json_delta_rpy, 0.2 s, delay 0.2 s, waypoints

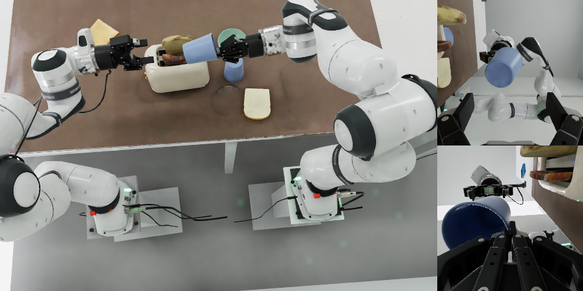R 382 -34 254, -10 99 -8, -3 -8 -100, 3. L 378 154 302, 8 -100 0, 1 0 100, 88. Camera -178 -26 1145, 27 -1 -96, -7 -100 -1

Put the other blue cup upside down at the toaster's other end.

{"right": {"position": {"x": 8.6, "y": 29.4, "z": 9.1}, "rotation": {"roll": 5.9, "pitch": -1.2, "yaw": -1.7}, "grip": 0.00}, "left": {"position": {"x": -0.2, "y": 0.0, "z": 0.1}, "rotation": {"roll": -0.1, "pitch": -0.3, "yaw": 0.1}}}
